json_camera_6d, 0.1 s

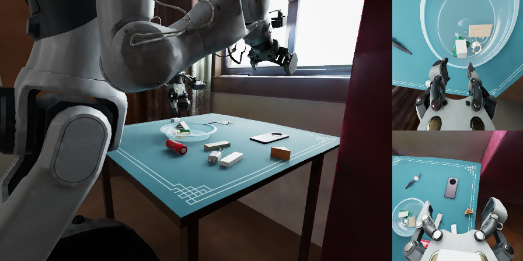R 247 -191 700, 55 41 73, 73 19 -66, 121. L -70 -87 961, 15 98 13, -60 20 -77, 42. Camera 259, 0 -97 -25
{"right": {"position": [0.247, -0.191, 0.700], "rotation": [0.412, -0.890, 0.197, 0.728, 0.191, -0.658], "gripper": 0.121}, "left": {"position": [-0.070, -0.087, 0.961], "rotation": [0.785, -0.032, -0.619, -0.602, 0.195, -0.774], "gripper": 0.042}}

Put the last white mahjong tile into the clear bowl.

{"right": {"position": [0.247, -0.191, 0.700], "rotation": [0.412, -0.890, 0.197, 0.728, 0.191, -0.658], "gripper": 0.121}, "left": {"position": [-0.073, -0.092, 0.970], "rotation": [0.780, -0.020, -0.626, -0.611, 0.194, -0.767], "gripper": 0.064}}
